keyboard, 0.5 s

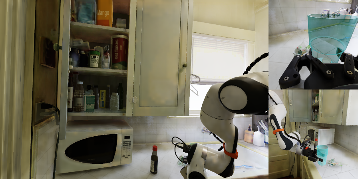R 426 435 851, 42 18 89, 90 1 -43, 71. Camera 529, 0 0 100, 100 -5 0

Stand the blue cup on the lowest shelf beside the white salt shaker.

> a91 r78 w6 q13 x41
